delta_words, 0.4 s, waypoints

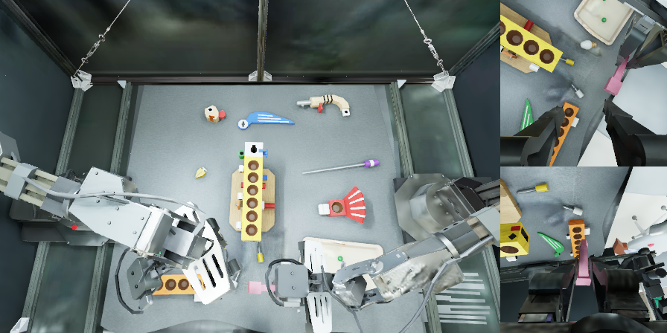R 53 631 -44, -66 74 -10, 0 -13 -99, 11. L -40 539 16, 30 95 -11, 46 -24 -85, 38. Camera 828, 0 95 32, 100 0 0

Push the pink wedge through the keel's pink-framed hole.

R right 0 close 11 L right 32 down 46 near 50 tipaway 6 cw 26 tipright 4 open 1
